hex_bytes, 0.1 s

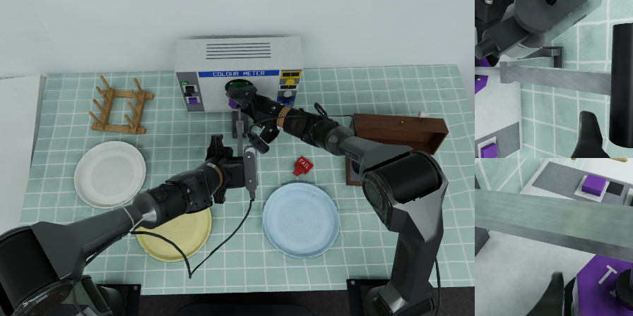R -14 733 452, -77 33 55, -40 -92 -2, 71. L -37 735 294, 23 79 56, 1 58 -82, 39. Camera 858, -2 92 38, 100 2 0

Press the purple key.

8008008008008008004787F68017868008008009AB
